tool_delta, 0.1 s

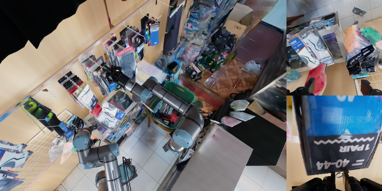R -239 765 559, -83 -25 50, -52 3 -85, 18. L -401 1075 250, -24 88 42, -86 1 -51, 88. Camera 1501, 0 90 44, 100 0 0

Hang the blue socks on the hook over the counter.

R509499512500500500482
